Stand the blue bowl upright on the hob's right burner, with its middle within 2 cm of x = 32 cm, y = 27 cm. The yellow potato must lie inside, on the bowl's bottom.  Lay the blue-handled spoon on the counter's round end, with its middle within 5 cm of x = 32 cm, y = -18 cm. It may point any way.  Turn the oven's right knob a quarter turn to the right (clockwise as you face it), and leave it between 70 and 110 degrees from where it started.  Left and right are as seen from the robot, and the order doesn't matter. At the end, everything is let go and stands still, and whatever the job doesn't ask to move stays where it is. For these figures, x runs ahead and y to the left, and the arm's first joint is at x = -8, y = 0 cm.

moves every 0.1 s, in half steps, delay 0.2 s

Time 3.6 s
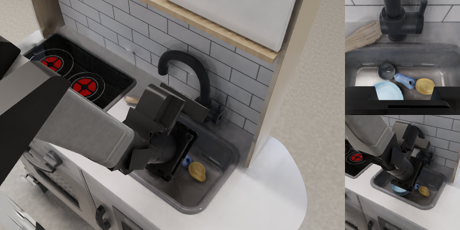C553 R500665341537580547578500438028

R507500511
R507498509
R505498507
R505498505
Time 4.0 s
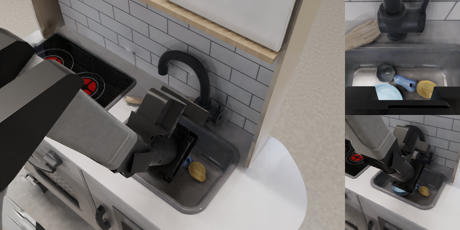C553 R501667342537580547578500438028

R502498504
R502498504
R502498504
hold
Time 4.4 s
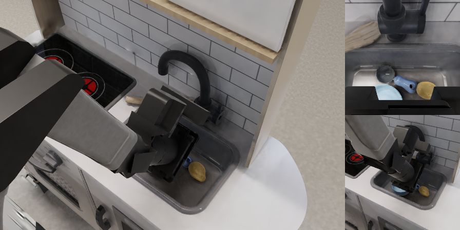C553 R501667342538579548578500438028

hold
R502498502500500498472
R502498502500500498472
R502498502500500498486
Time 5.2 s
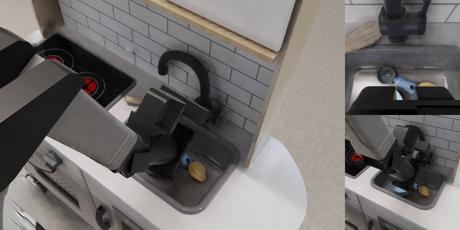C553 R501667343538579548578500438002

R500458500
R498422502500498500498
R499386504500496500498
R485366522502494498498
R464366533502492498498
R423408546496488502498
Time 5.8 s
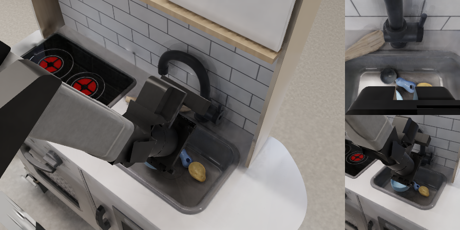C553 R502658344538579549579500438002

R395448551491490507498
R382480557487494508498
R385492561489498505498
R393500567490502503498
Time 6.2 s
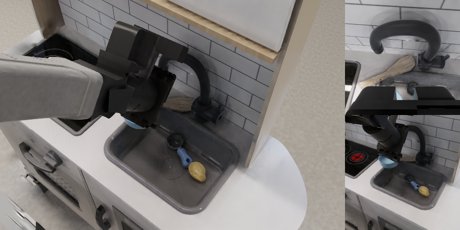C553 R490642357534576556585501447002

R401510567488504503498
R413516561488504501498
R422518556490504501498
R443528543492506499498
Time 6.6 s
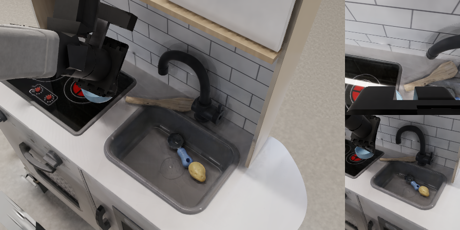C553 R470641373529577557589501453002

R459538531492506499498
R485542512492508499498
R504540501494508499498
R512526499498508498498
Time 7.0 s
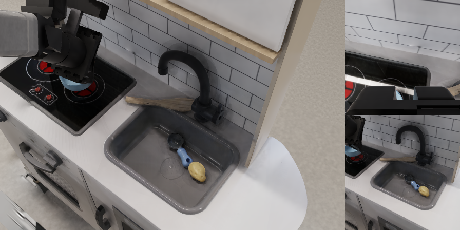C553 R458646382527578556590501456002

R514514502500506498498
R513506504502506498498
R512504503
R512502503
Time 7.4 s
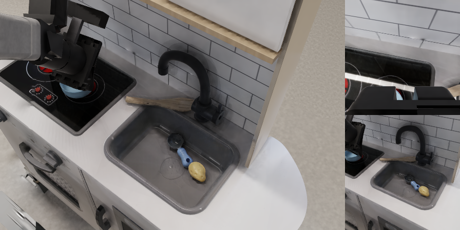C553 R458651382528580553589500454002

R512500501
R512500501
R512500501
R508500501
R506500499
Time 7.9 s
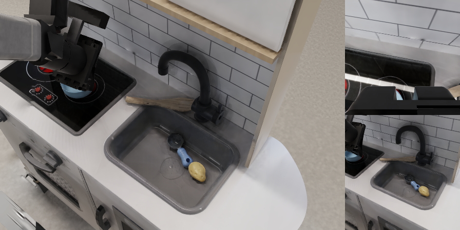C553 R458651382528580554589499454002

R504500500
hold
hold
hold
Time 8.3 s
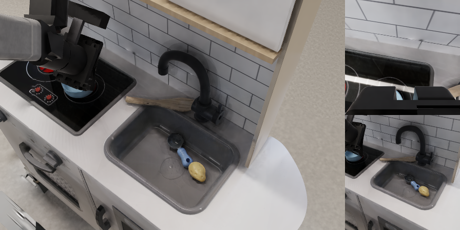C553 R458651382529579554588499453002

R502500500500500500538
R502500500500500500538
R502500500500500500531
R502500500500500500509
hold
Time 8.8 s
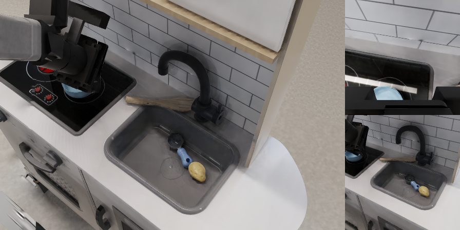C553 R458651382530579554588499453036

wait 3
R500488500502498500500
R498476502504498500500
R498452502508498499500
R499430504512496499500
R499404488512492497500
R497380472510488497500
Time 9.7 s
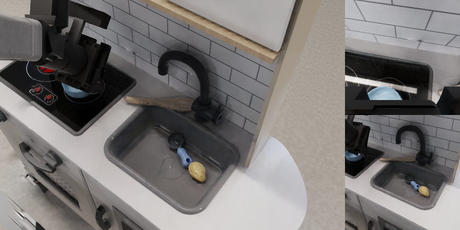C553 R459651382530579554588499453040

R525404439501468494500
R553452407489450491500
R578510382476434489500
R584544381472422487500
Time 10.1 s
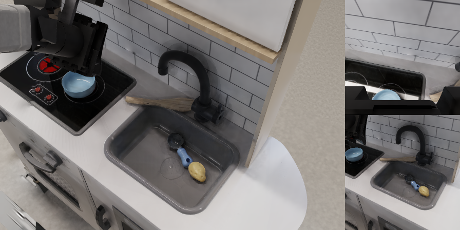C553 R462636381529573561590500457040

R571546393476412487500
R561532406482406488500
R554518417488404487500
R553518419489404489500
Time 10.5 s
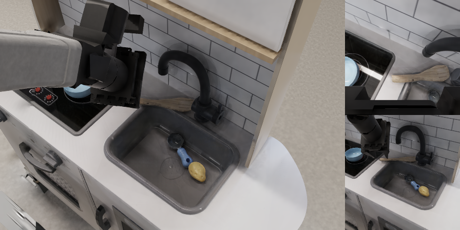C553 R481644362518581555598491482040

R553530419487408492500
R553544421483412494500
R550552446485424496500
R544550468490434499500
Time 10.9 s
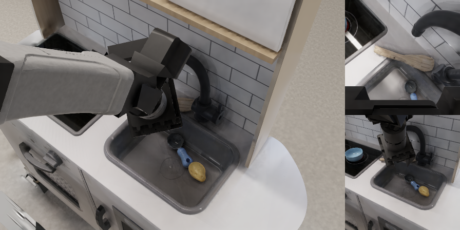C553 R497647349504584554597484518040

R527536491496450500500
R515524504500464502500
R495508507500474504500
R487500506501482506500
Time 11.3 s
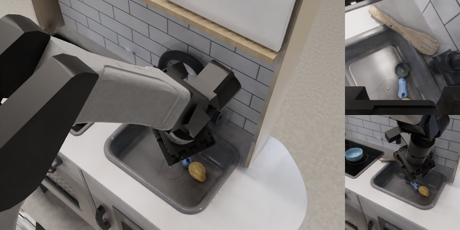C553 R508656343494587548590484541040

R482494502501488508500
R480494500501490508500
R480496500501492508500
R480496498501492508500
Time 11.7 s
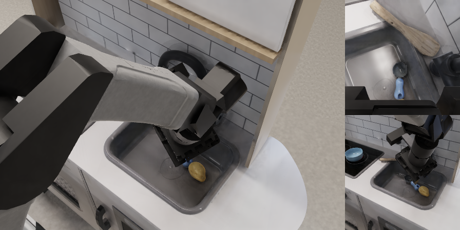C553 R510657344492588548587482547040

R484496500501494508500
R488496501500496504500
R494496501
hold
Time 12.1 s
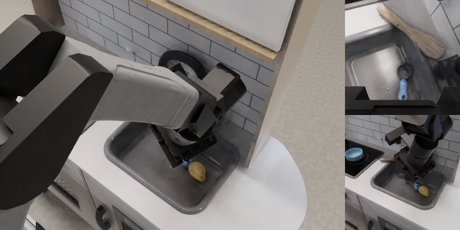C553 R508657344488587547586485549040

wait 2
R499506510502500498500
R500512520504502498500
R502526532505502495500
R503540544507504495500
R501548540505504495500
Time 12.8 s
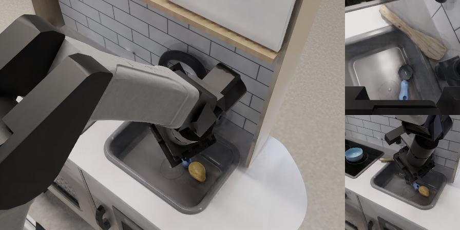C553 R507657344487587548586485550040

R504550532504504498500
R509540521503504496500
R510536517501504496500
R510526515501504496500
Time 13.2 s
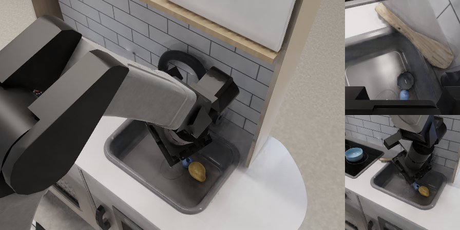C553 R506664348486587548585485550040

R508522513501504496500
R508514515503504496500
R510510515503504496500
R508508513503504496500
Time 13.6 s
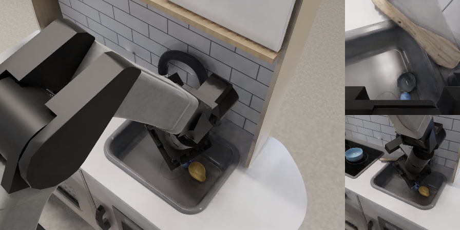C553 R507668348486587548585486551040

R505508511501504496500
R505508511502504498500
R505508509
R505506507
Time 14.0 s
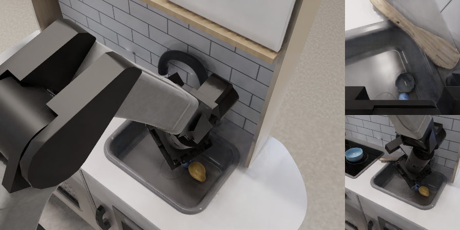C553 R507668349487586549585485550040

R505502505
R505500505
R504500501
R504500500
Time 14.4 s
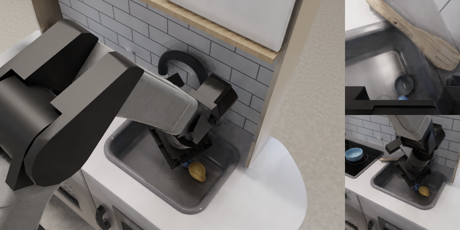C553 R507669350487586549586484549040

R504500498
R504502498
hold
R502500498498502498460
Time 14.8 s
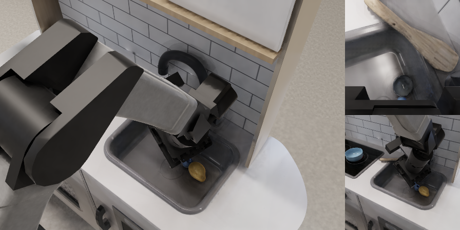C553 R507669350488586550586484549040

R502500498500500498460
R500498498500500500474
R500498500500500500486
R500498500500500500486
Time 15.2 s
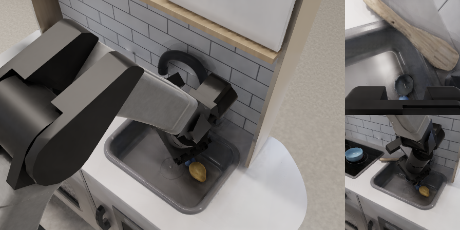C553 R508669350488586549586484549015

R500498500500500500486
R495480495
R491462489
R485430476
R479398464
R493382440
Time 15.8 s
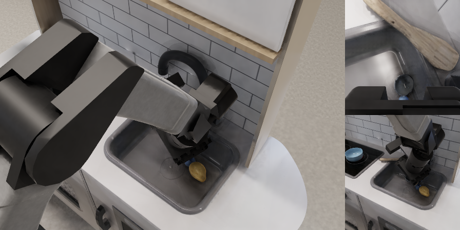C553 R507668350488586549586484549015

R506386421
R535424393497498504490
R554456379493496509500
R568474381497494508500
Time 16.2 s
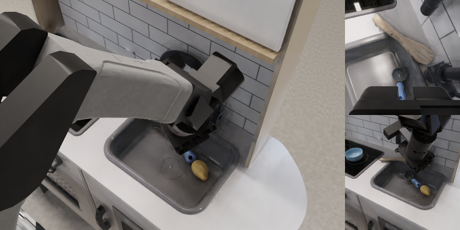C553 R510652345493586551586479547000

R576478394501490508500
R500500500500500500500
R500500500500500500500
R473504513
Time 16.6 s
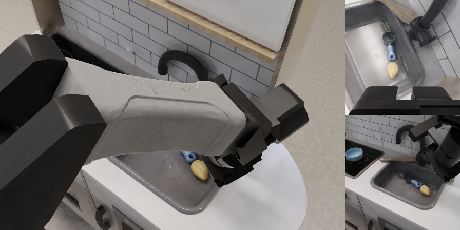C553 R527646327497587550588479542000

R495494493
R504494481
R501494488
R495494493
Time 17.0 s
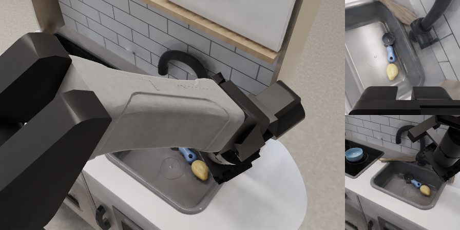C553 R525647329496587549588479544000

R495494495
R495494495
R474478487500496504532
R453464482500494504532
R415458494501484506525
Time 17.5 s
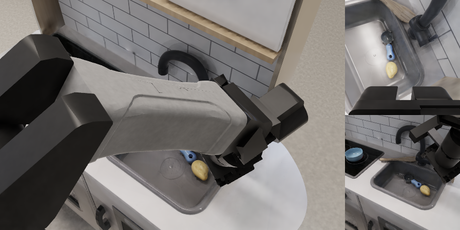C553 R525647328497587549588479543003

R386458510503476510500
R404506552501472512500
R426554586502470514500
R461582591501476512500
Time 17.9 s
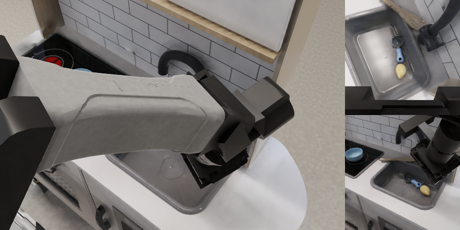C553 R517642327494587549586480547032

R490590586501484510500
R515562573506492501500
R524534568510496497500
R518512552512498497500
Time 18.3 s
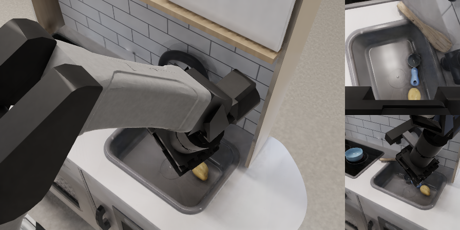C553 R508654337481588544581489558032

R509506541510498497500
R501506528506498501500
R499508522
R497508523
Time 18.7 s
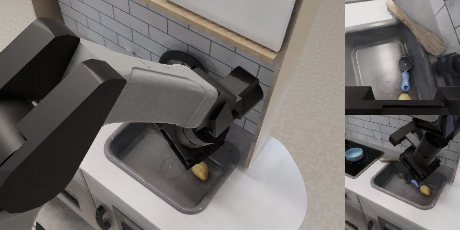C553 R511656342482587546580485558032

R494510521
R494508517
R497504512
R503500508
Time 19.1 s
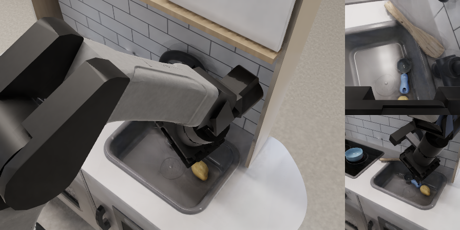C553 R511656343481587546580486559032

R504498503
hold
hold
hold
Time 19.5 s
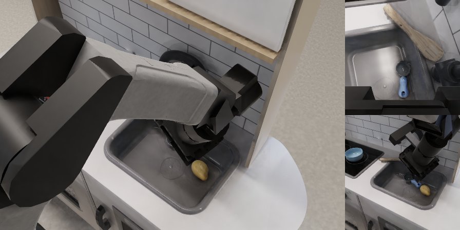C553 R511657345481586548579485559032

hold
R497508508
R492516519500500498500
R488530534500500496500
R485538544
R490546535
R498550520497504494500
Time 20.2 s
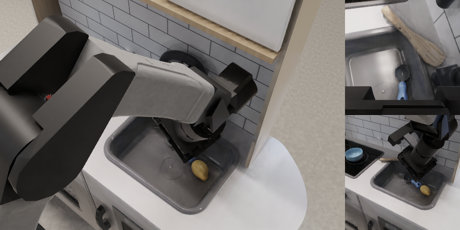C553 R509659348481586548579485559032

R509540509497506494500
R512536501495504495500
R509530495495502495500
R507526493493502495500
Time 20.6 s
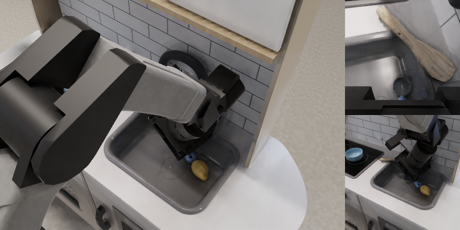C553 R507666353480585549579485559032

R507516493495502495500
R505510493495502495500
R505508491493502495500
R503508490493502495500
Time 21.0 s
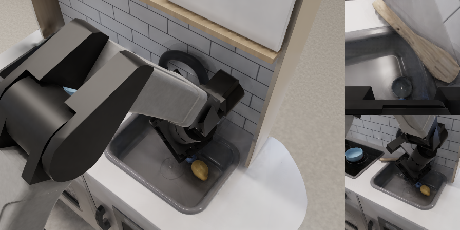C553 R508669353480585549579485559032

R503508490493502495500
R503508490493502495500
R503508490494500497500
R501508490
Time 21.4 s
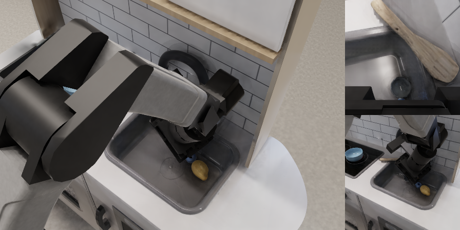C553 R508669353481585549579484559032

R501506492
R499506492
R499506494
R497504494
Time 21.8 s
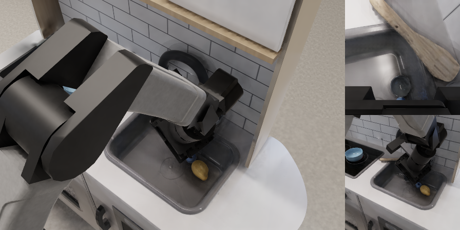C553 R508669353483586547579484559032

R496502497
R496500497
R496500499
R496500499
R496502499
R496500499
R496500499
R496500499
R496500499
R496500499
R496500499500500502468
R496500499500500502468
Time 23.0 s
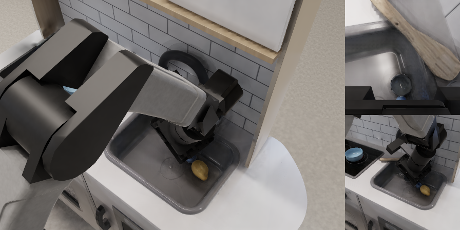C553 R509669353483587547579484559032

R496500499500500502482
R498500500500502502485
R498500500500502502485
R498500500500502502485
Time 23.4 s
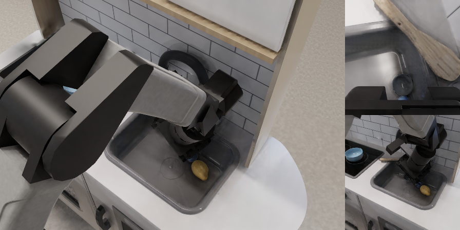C553 R508669352482587546579484560015

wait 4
R496492497
R493482495
R486464488
R479446480
R470420465500504502490
R469394461504506498490
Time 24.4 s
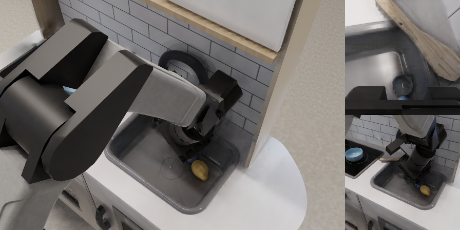C553 R507669351482587545579485560015

R486378455507510495490
R502378447509512493490
R540406431505514495490
R564434416504516500490
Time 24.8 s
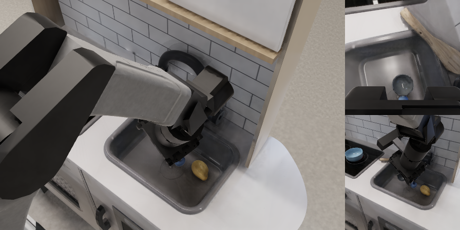C553 R502659344481588545579487560015

R586460413502512500490
R597464422504508498490
R607464436507504495490
R608476440507502495490
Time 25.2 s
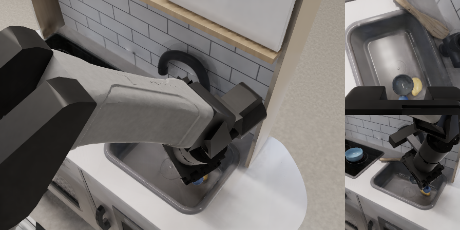C553 R512652329485588545586488550015

R593488440506502499490
R585492441504502500490
R573496455
R566502466506498497490
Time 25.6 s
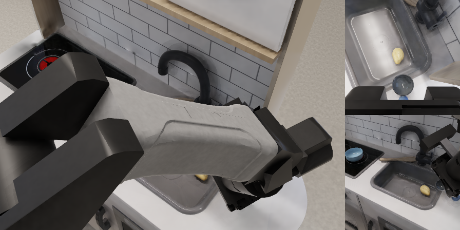C553 R529650317489587547588486545015

R544508484506498497490
R528510497506498497490
R517506506506498497490
R520500512505498495490
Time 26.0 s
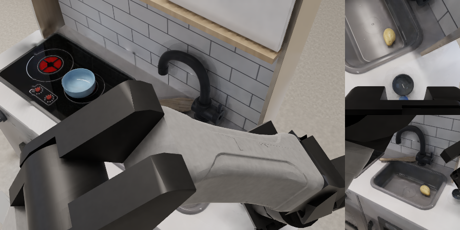C553 R538654311489587547589487544015

R518498512505498495490
R518498512505498495490
R517498510505498495490
R515498510505498495490
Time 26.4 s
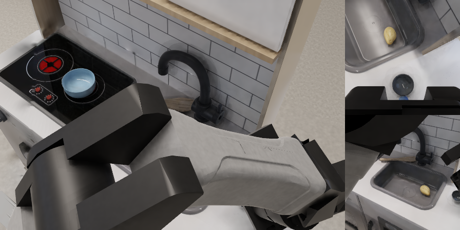C553 R538655310489587548589487544015

R515498510505500495490
R515498510503500496490
R515498508
R515498506
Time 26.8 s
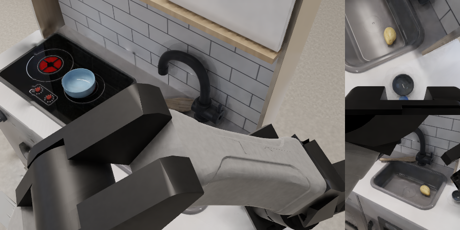C553 R538655311489587548589487544015

R511498505
R508498503
R506498501
R506498501
